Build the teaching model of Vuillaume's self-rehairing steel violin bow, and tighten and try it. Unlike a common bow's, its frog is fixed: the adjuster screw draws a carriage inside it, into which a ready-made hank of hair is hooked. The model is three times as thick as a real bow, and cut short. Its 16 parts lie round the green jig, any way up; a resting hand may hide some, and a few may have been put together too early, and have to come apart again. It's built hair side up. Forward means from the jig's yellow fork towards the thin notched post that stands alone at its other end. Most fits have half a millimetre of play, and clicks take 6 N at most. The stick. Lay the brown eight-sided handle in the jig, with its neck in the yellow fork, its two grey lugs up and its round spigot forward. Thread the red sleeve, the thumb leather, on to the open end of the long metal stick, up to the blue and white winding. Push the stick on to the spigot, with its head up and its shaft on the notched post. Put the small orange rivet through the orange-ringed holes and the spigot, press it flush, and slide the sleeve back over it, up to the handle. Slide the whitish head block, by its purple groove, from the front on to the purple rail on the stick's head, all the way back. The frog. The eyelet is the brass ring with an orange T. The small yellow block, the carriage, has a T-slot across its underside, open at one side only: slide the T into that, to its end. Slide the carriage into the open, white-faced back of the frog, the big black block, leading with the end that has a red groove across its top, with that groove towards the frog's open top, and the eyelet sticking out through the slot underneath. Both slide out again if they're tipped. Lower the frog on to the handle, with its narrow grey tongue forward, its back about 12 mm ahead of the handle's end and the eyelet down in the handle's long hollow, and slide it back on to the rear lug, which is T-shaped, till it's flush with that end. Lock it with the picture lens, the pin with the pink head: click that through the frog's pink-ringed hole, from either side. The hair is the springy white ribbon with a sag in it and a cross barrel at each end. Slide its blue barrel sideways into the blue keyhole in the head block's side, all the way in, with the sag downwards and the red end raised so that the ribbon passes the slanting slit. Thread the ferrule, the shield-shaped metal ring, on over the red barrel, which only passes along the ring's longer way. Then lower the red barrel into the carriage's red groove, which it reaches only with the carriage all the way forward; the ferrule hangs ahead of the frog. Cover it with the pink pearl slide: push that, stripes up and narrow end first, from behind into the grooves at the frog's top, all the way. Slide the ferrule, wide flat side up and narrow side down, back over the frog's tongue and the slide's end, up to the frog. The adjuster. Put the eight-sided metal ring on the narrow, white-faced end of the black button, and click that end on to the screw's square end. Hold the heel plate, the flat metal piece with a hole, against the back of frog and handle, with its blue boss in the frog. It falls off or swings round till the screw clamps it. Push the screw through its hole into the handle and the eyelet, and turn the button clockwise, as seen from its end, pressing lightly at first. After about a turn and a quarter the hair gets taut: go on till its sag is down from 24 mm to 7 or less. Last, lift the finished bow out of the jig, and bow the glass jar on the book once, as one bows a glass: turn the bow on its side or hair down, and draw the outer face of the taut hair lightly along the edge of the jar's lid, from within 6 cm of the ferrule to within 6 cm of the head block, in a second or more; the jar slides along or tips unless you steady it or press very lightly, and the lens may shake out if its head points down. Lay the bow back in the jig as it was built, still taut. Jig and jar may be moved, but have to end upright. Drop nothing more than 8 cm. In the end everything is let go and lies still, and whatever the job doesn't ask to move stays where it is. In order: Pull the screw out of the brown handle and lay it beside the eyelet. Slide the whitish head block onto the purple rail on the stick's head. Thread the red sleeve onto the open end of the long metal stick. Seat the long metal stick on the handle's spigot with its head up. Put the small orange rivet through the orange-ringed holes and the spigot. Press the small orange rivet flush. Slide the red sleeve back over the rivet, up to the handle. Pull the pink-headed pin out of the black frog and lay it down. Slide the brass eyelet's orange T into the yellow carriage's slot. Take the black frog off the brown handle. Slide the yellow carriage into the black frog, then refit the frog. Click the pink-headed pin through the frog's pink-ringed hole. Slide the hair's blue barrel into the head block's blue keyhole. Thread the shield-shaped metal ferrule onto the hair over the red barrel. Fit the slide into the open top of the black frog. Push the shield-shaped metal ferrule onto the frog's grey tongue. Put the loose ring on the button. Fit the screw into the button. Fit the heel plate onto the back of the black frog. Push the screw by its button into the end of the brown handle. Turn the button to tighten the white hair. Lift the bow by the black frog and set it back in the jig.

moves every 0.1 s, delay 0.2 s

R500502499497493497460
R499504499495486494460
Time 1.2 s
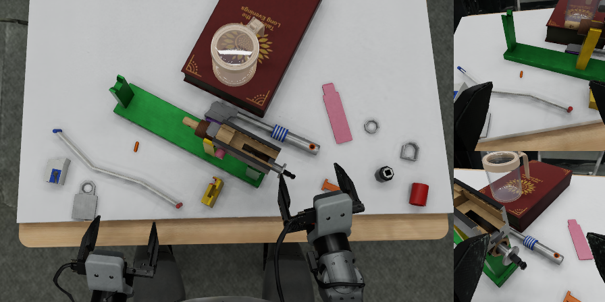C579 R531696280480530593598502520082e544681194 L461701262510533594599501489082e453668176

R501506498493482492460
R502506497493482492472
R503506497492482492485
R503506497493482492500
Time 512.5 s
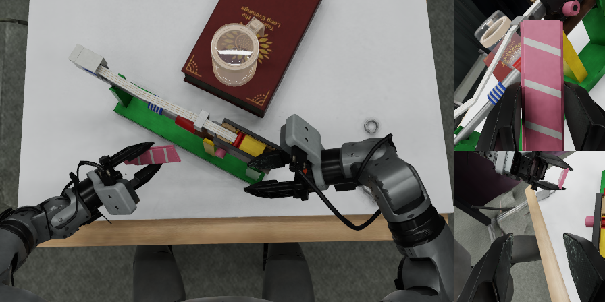C579 R506685276408539493514547587042e567671242 L472706289578522558538558428031e425662241

R487503506520492493500
R487504506520492493500
R487505506521492493500
R486505506521492493500
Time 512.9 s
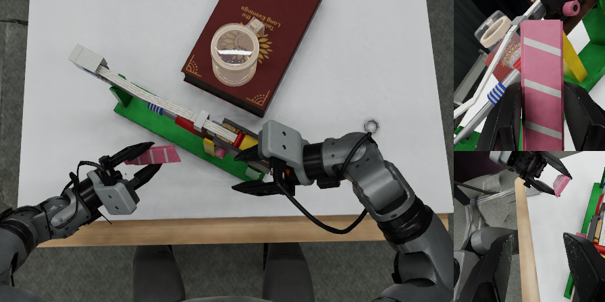C579 R501686278413549494506521598042e565670246 L472706289578522558538558428031e425662241

R486505507521492493500
R485504507520492493500
R485505507520492493500
R485506507520491493500
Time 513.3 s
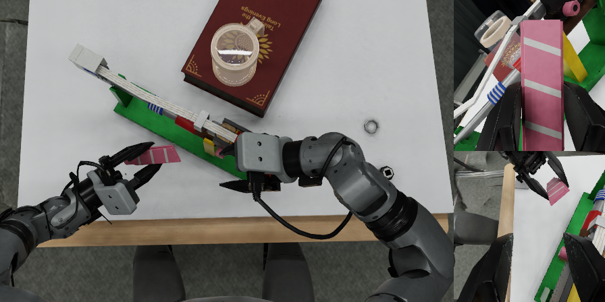C579 R497688279417556497497500600042e564669249 L472706289578522558538558428031e425662241

R485507507521491493500
R485507508521492493500
R485508508521492493500
R484507508521492493500
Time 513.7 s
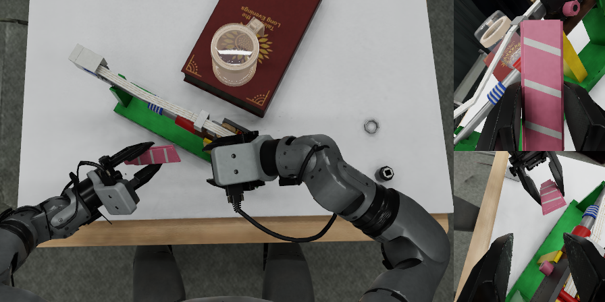C579 R491690281422563502485478596042e561668252 L472706289578522558538558428031e425662241

R484508509520492493500
R487508509517494494500
R490507508514495495500
R492505507512497497500
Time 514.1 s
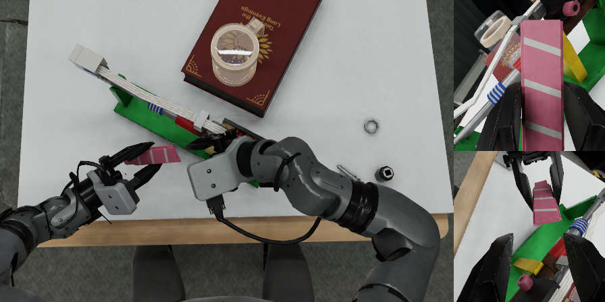C579 R485693283428568510471456585042e557668256 L472706289578522558538558428031e425662241

R492503507510497497500
R493503507510498498500
R493502507509498498500
R493503507509497498500
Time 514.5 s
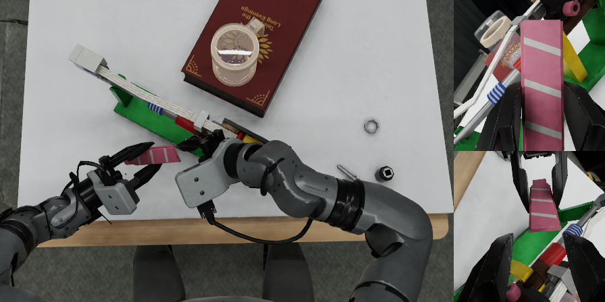C579 R482695284430570514465448578042e555667258 L472706289578522558538558428031e425662241

R495501506507498498500
R497500505505499499500
R499498505503500500500
R499497505
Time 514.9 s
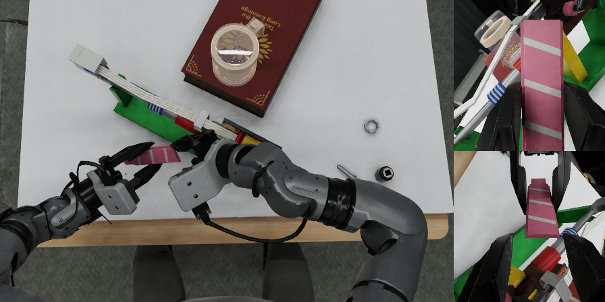C579 R481697284431571517461445573042e553667259 L472706289578522558538558428031e425662241

R499497505
R499497504
R499496504
R499496504
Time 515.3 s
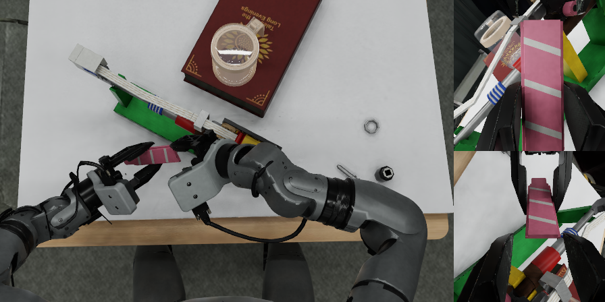C579 R480696285431570517460444573042e553667259 L472706289578522558538558428031e425662241

R499497504
R499497504
R499497504
R499496504
R499497504
R499497504
R499497504
R500497503
R500498503
R500498503
R500498503
R500498503
R500497503
R500498502
R500498502
R500498502
R500498502
R500498502
R495501503501502500500
R491504505502503500500
R490508506502503499500
R493510505
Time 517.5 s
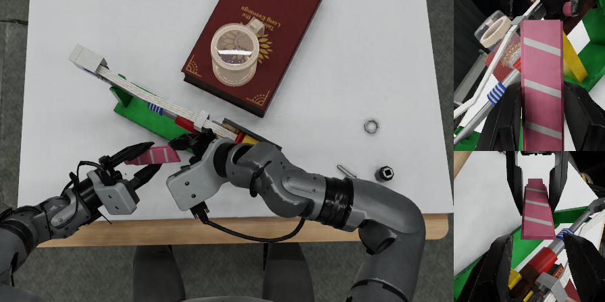C579 R479696285431570518461443572042e552668259 L472706289578522558538558428031e425662241

R496507504
R496505503
R495505502
R494505502
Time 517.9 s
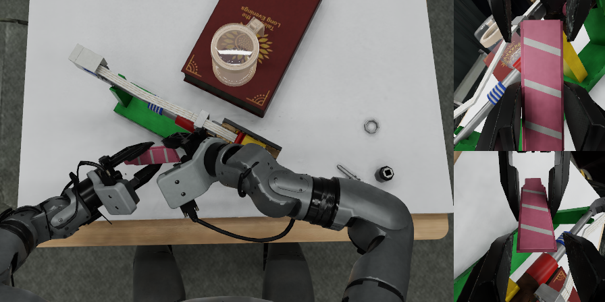C579 R477699286432570520462443573042e549669260 L472706289578522558538558428031e425662241

R495505503
R495504502
R495503502
R497502501
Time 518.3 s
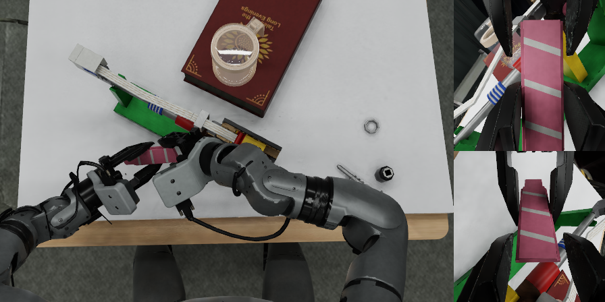C579 R475701287432570521462443573042e547670260 L472706289578522558538558428031e425662241

hold
R499499501500500500460
R499499501500500500460
R499499501500500500469
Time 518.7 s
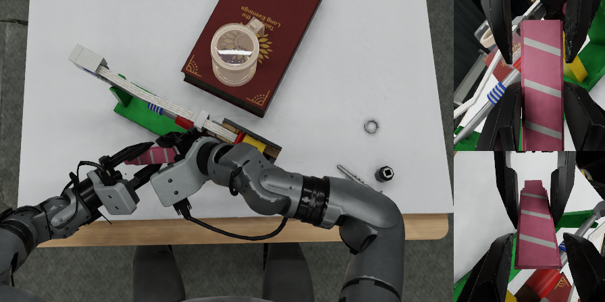C579 R474702287432571520462443573031e546670260 L472706290578521559538558428031e425662241

R499499501500500500470
R499499501500500500469
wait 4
L501501499500500500514
L501501499500500500512
L500500500500500500509
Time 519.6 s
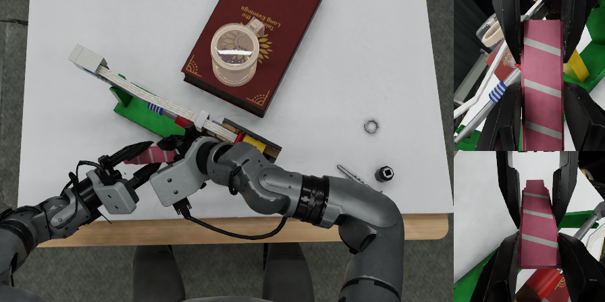C579 R474702287432571520462443573031e546670260 L472706290578521559538558428032e425662241

hold
hold
hold
L495498498
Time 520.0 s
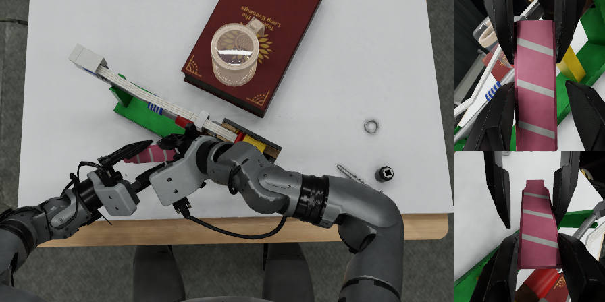C579 R474702287432571521462443572031e546670260 L472707289579522558537557427042e425662241

L491497495
L489497493
L494498495
L495498496
L494499496
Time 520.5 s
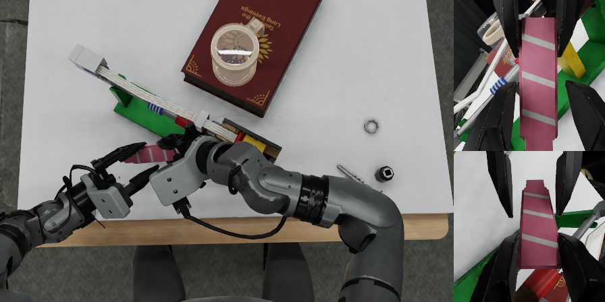C579 R474702287432571521462443572031e546670260 L469706287578522558538557427042e424661240

L493499494
L492499494
L491498495
L494499497
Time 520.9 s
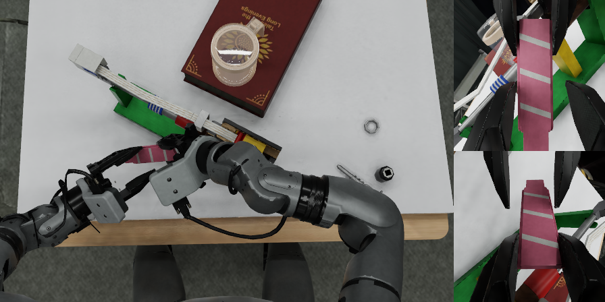C579 R474702288432571521462443572031e546670260 L468705286579521558538557427042e423660239

L496500499
L498501500
L498500501
L498501501
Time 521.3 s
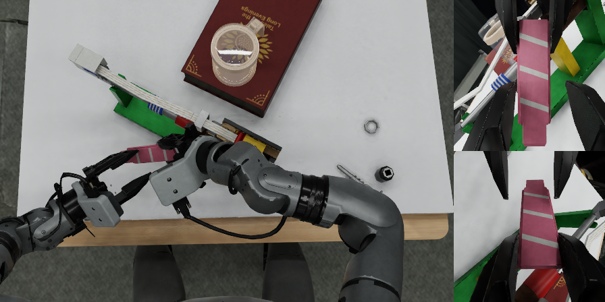C579 R474702288432571521462442572031e546670260 L467705285579521558538557427042e423660238

L497501501
L498501501
hold
hold
L498501500
L498501501
L498501501
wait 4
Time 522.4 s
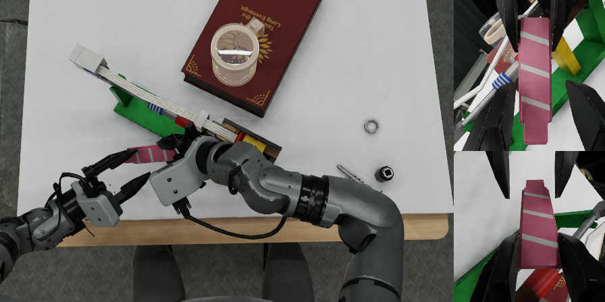C579 R474702287432571520462443572031e546670259 L466705285579521558538557427042e423660238

Re497512491
Re492524483
R501498503e492521484
R504497508504501499490
R503498505503500499490
hold
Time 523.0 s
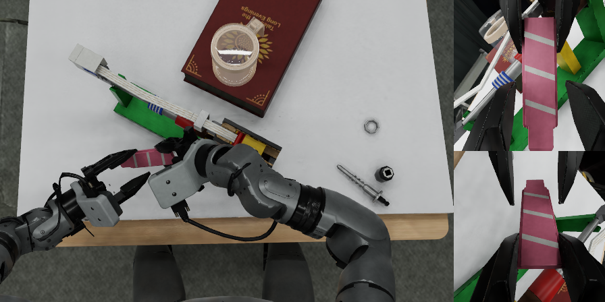C579 R474702287432570520463443573031e544676255 L466705285578521558538557427042e423660238

hold
hold
R500502500
R500502499
hold
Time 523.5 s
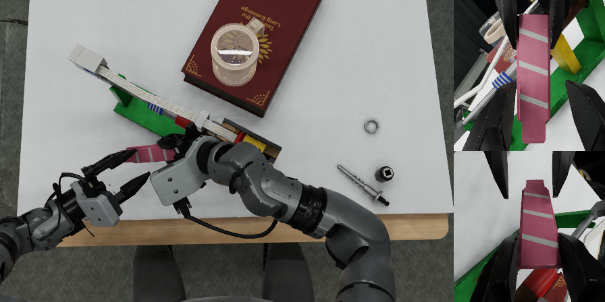C579 R474701288431570521463442572031e544676255 L466705285578521558538557428042e423660238

hold
hold
R508491505497505504490
R516481511495509508490
R524471514493513512490
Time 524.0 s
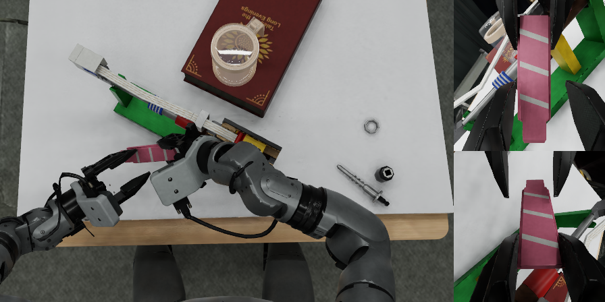C579 R475701288432570521464442573031e545676254 L466705285578521558538557428042e423660238

R528468514493514514490
R534468512492513515490
R538467511492513515490
R538470508493511514490
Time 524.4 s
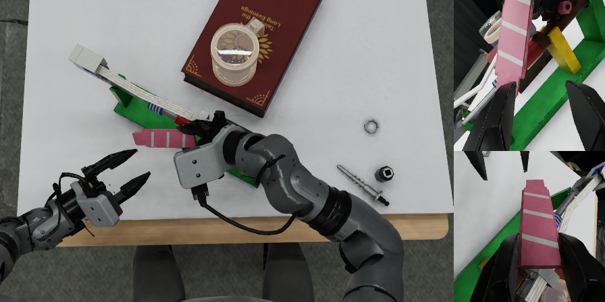C579 R483693292427563527482445581031e550677252 L466705285578521558538557428042e423660238

R536473506493510513490
R531479504494507511490
R532481503495507511490
R535483501494507512490
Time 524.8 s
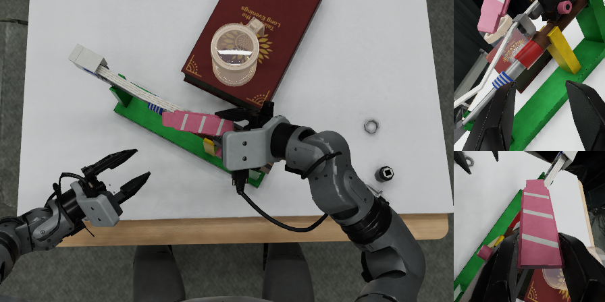C579 R498684295422553533504452588031e558677246 L466705285578521558538557428042e423660238

R532484500495507511490
R532486498495506511490
R535489495494507512490
R532491495495506511490
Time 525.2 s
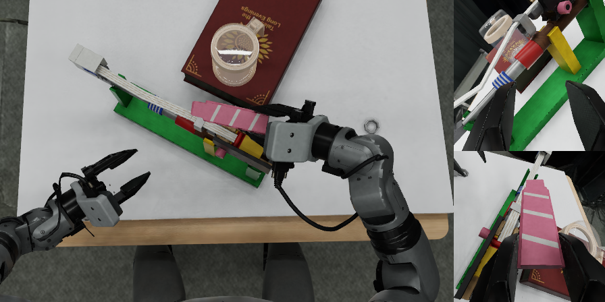C579 R510680295419545537518460590031e562677239 L466705285578521558538557428042e423660238

R533495493494506511490
R535500490494506512490
R530501490494505510490
R526504488495505511490
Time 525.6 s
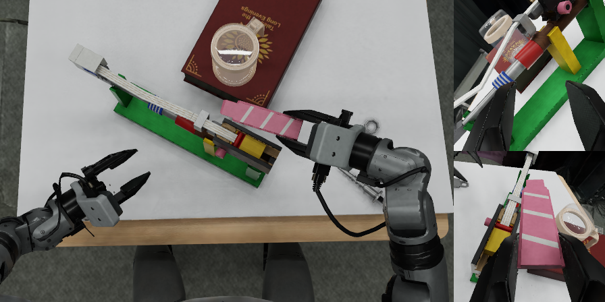C579 R520679293417539540529470591031e565678233 L466705285578521558538557428042e423660238

R526510483494505512490
R525513483494505511490
R521515482495504510490
R517519480494503509490
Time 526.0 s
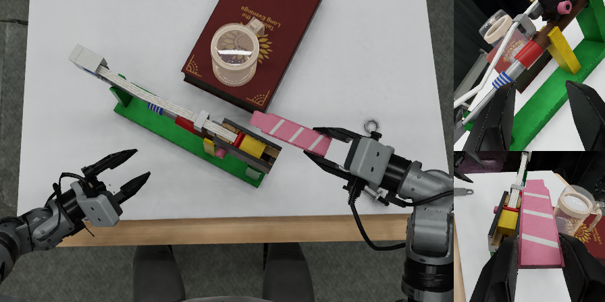C579 R531683288415531543539482590031e565680223 L466705285578521558538557428042e423660238

R516521478494503509490
R511513485496501506490
R507512487497501504490e505494487
R504512488497500503490e506493488
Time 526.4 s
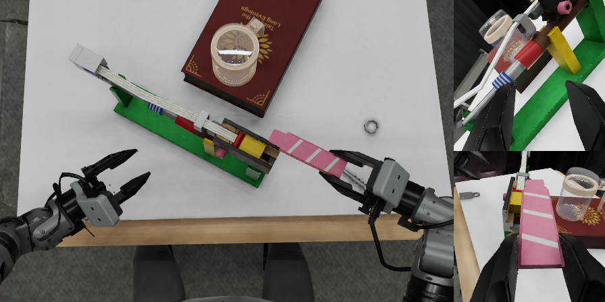C579 R537690281415525546546493589031e563681215 L466705285578521558538557428042e423660238

R502514487496500503490
R501511490497500503490
R501510491497500502490
R501509491497500502490
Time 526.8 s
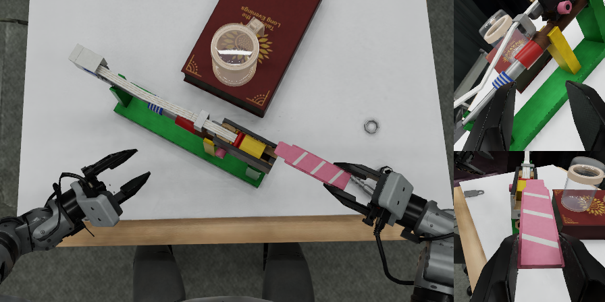C579 R539694277415525546547497588031e563680212 L466705285578521558538557428042e423660238

R501508491497500502490
R501508491497500502490e505494493
R501508492497500502490e507493494
R500506493498500502490
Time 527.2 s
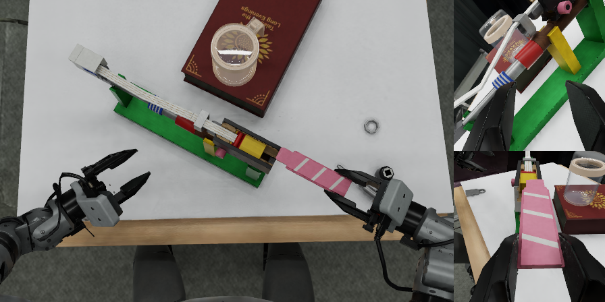C579 R539697275415525546547499588031e563680211 L466705285578521558538557428042e423660238

R499504496
R500502497
R500501497
R500501497
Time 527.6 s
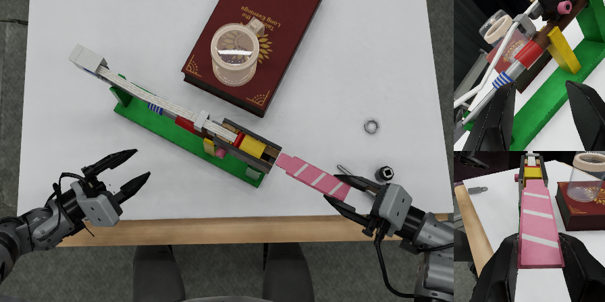C579 R539698274414524546547500588031e564679210 L466705285578521558538557428042e423660238

R500501497
R500501497
R500501497
R500501497
R500501497
R500501497
R500501497
R500501497
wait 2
